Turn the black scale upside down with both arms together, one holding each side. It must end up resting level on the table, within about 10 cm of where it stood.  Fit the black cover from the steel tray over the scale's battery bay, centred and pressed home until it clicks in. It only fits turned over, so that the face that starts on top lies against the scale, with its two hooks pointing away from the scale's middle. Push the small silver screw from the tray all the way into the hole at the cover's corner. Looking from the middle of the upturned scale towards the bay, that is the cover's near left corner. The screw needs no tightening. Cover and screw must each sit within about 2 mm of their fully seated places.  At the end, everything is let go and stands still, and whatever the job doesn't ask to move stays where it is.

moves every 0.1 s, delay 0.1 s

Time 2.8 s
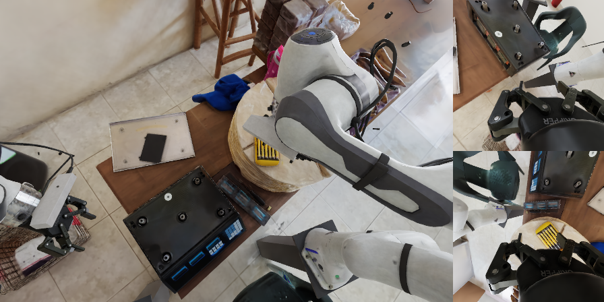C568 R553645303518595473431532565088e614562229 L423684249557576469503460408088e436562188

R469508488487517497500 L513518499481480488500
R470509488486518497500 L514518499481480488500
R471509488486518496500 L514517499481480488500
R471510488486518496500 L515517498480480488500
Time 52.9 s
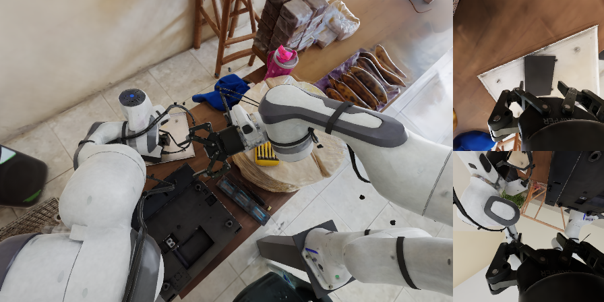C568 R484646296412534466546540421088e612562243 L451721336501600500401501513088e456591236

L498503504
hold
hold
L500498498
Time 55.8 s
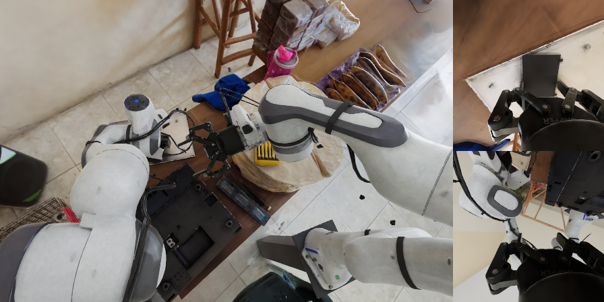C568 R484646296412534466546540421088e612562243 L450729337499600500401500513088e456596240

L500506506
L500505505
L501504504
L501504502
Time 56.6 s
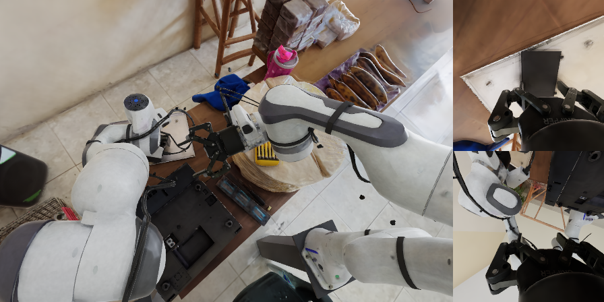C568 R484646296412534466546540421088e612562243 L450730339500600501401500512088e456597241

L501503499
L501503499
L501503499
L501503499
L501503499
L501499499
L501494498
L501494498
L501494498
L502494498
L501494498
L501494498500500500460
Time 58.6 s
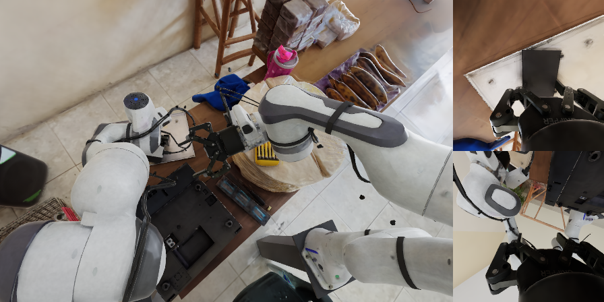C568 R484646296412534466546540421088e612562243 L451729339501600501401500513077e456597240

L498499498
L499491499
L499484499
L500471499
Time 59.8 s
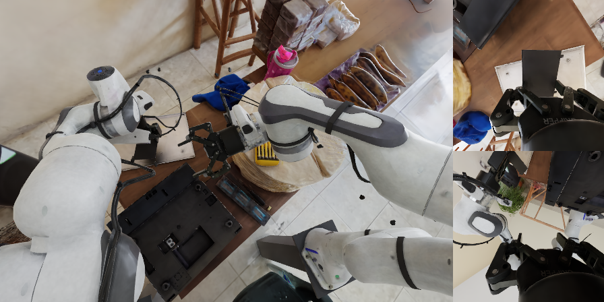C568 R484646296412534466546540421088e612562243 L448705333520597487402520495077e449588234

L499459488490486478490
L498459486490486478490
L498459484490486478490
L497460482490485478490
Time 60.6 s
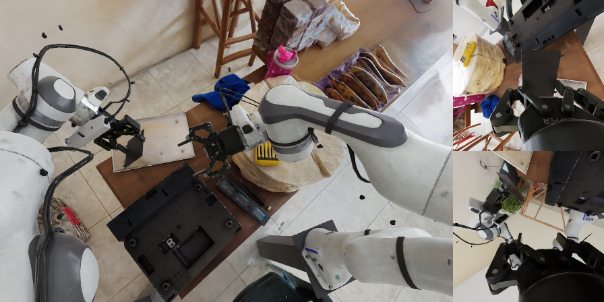C568 R484646296412534466546540421088e612562243 L444684319563574478424553462077e435584230

L500466473489484478490
L501468472489484478490
L502469472489484478490
R498501499 L503470472489484478490
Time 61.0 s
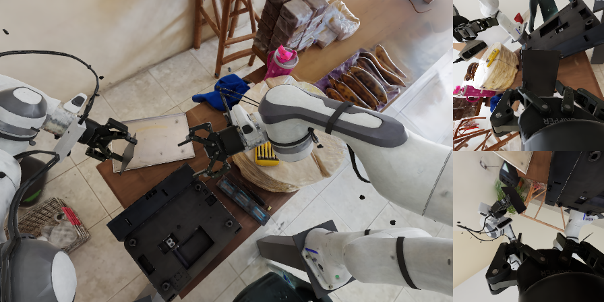C568 R484646296412534466546540421088e612562243 L443675311580556480443563447077e430582227

R496501498 L505471472489484478490
R490503496 L506473473489484478490
R484505494 L507475474489484478490
R476508491 L509477476489484478490
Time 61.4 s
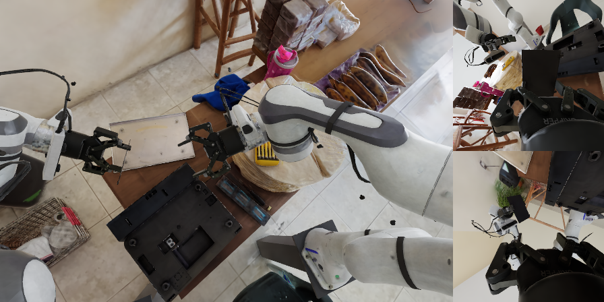C568 R484646296412534466546540421088e612562243 L444669302593534487466567433077e426580223

R469511491 L510478477489484478490
R462512491 L512480480489484478490
R458513493498502502500 L514481481489484478490
R456513494498502502500 L516483484489485478490
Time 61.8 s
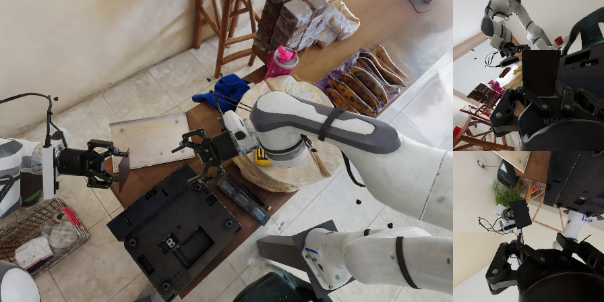C568 R480647292414536465548540422088e611563244 L447664295599511498491564424077e424578220

R457514496498502503500 L518484486490485478490
R459513497498502503500 L521487490490485479490
R463511499499502503500 L521489493491486480490
R470509500500502503500 L517490496493489485490
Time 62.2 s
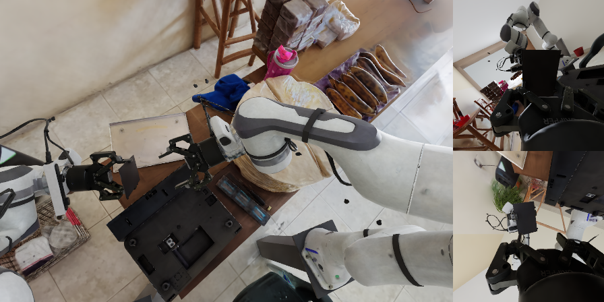C568 R472650288414536465548539421088e608564250 L453662291599490512516556419077e423578219

R475508502500502503500 L514491499494491488490
R479506502500502503500 L511491502496493490490
R481506502500502503500 L509491503496494491490
R482505502501502503500 L508492503497494492490e494498494
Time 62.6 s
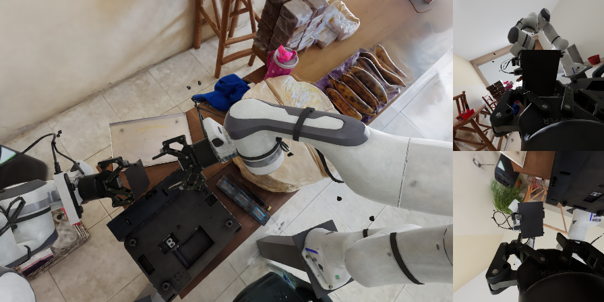C568 R468651288414536465548538421088e606565254 L459662289596478520528549418077e423578219

R483505502501502503500 L504493504497495494490e493498494
R484505502501502503500 L503494504497495494490
R485505503501502503500 L503495505497495494490
R486506503501502503500 L504496505497495494490
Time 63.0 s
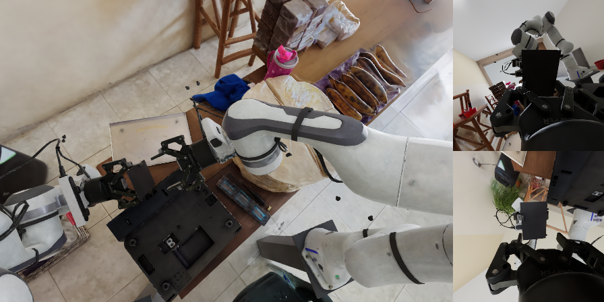C568 R467651288414536465548538421088e606565254 L461661289593473524534546418077e423578219

R486506503501502503500 L503496505498496495490
R488506502 L501496505498497496490
R491505501 L498496505499498497490
R495503502 L497496505
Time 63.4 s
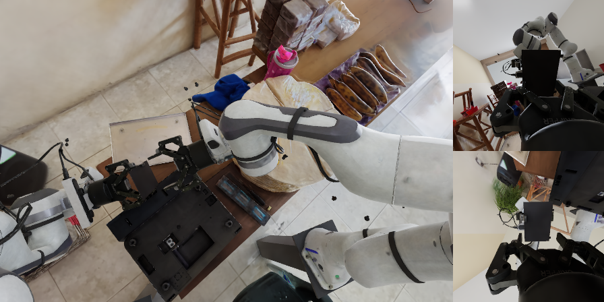C568 R465652288412535467546540421088e605566256 L463661289592471526537543418077e423578219

R498501502 L496496505
L496496505
R502498499 L497497504
R503497499 L498498503
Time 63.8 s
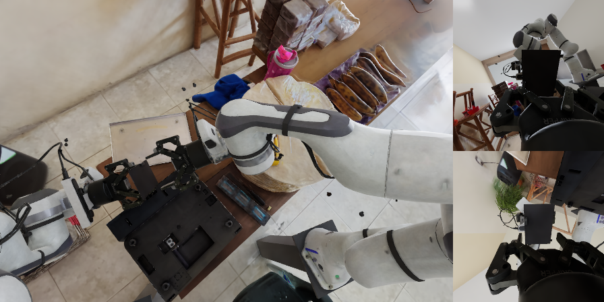C568 R463653289412533467545540420088e604567259 L463661290591470527539543418077e422578219

R503498498 L499499502
R503498498
R503498498
R503498499
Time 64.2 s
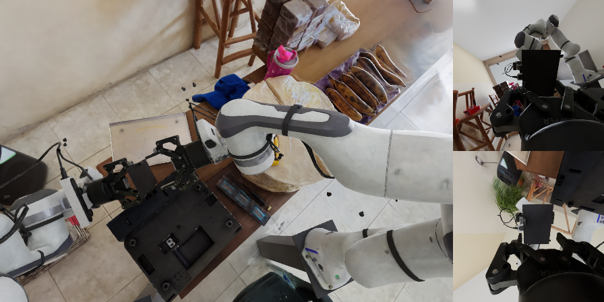C568 R463653289412533467545540420088e604567259 L462660290591469528540542418077e422578219

R503498499
R503499499
R503501499
R504502499
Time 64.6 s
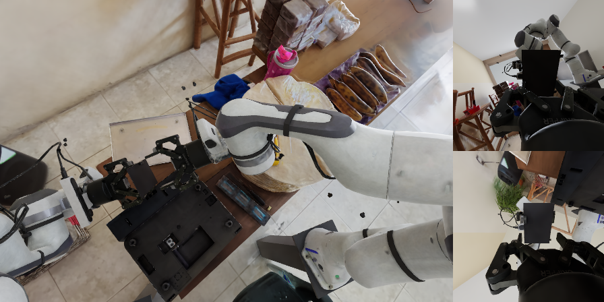C568 R463652289412533467545541421088e604567258 L462660290591469528540542418077e422578219

R503503499
R503502499
R502501500
hold
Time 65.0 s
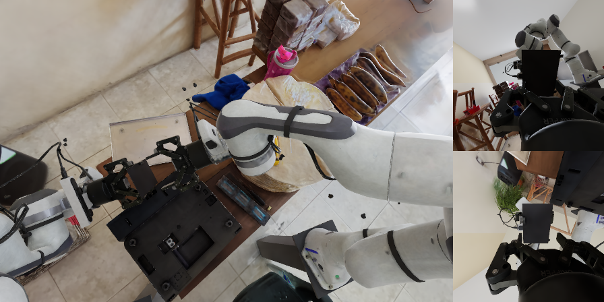C568 R464653288412534467546540421088e604567258 L462660290591469528540542418077e422578219

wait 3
R493501497
R487502494
R485503494
R482504492500500499500
R480504494
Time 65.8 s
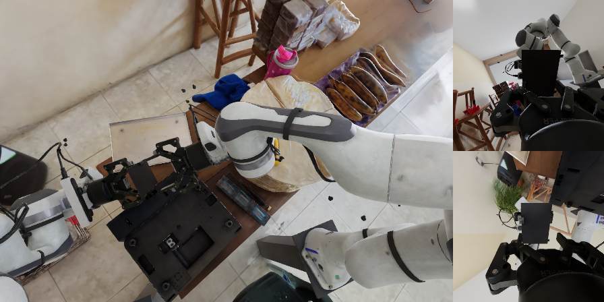C568 R463653287412535467546540421088e604567257 L462660290591469528540542418077e422578219

R479503496
R478503497
R477505499
R479505500
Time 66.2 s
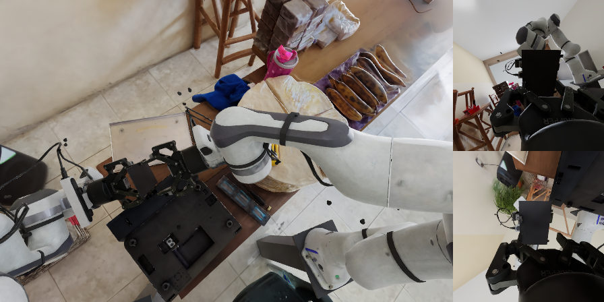C568 R461653285413537468546541421088e603567257 L462660290591469528540542418077e422578219

R479506500
R478506500
R480505501
R482504501
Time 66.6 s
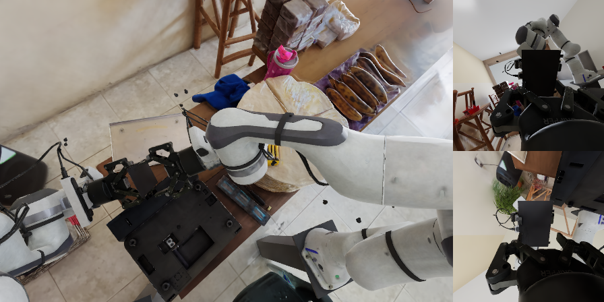C568 R459654284413537468546540421088e602568259 L462660290591469528539542418077e422578219

R484503502
R485503502
R486503502
R486503502
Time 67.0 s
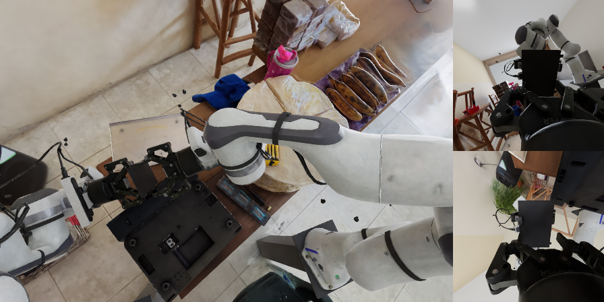C568 R458654284413536468546540421088e601568260 L462660290591469528539542418077e422578219

R488503501
R491504501
R495505501
R499503501
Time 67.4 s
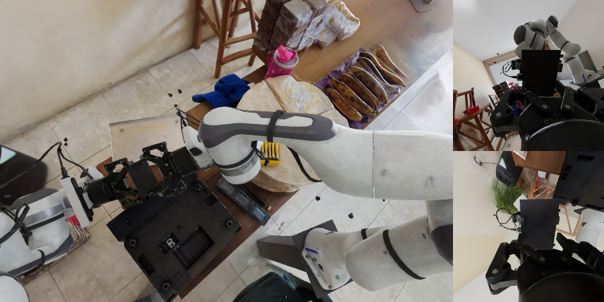C568 R455655284412535467545539420088e600570263 L462660290591469528539542418077e422578219

hold
R502499499
R503498499
R503498499
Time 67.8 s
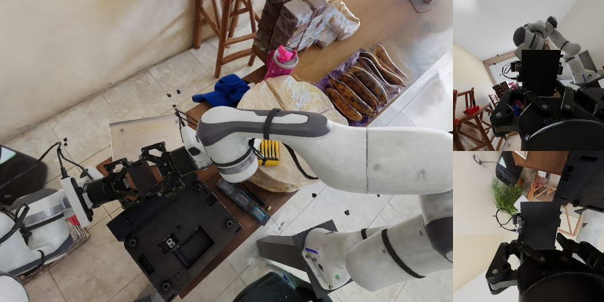C568 R454656285412534467545539420088e599570264 L462660290591469528539542418077e422578219

R503499499
R503499499
R503499499
R503499499
R503499499
R503500499
R503501499
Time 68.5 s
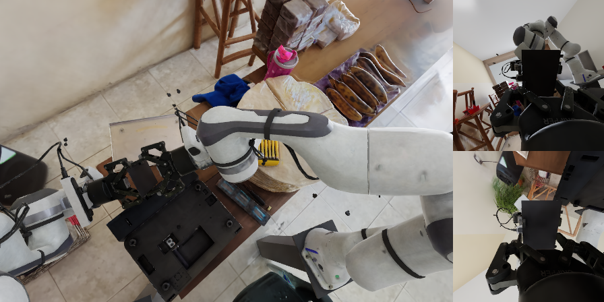C568 R454655285412534467545540420088e599570264 L462660290591469528539542418077e422578219

R504502499
R504503498
R503502499
R502501499
